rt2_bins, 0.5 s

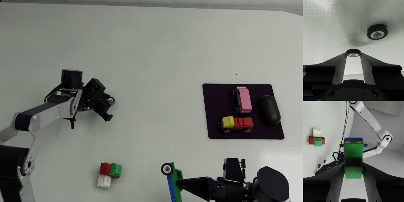R 160 -51 211, 14 99 -8, -25 11 96, 31. L 464 173 27, 47 -50 -73, 72 70 -2, 27. Camera 23 16 885, 46 2 -89, 5 -100 1

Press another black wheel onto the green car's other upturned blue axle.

0 128 128 128 128 128 128 206 116 108 157 127 123 117 214
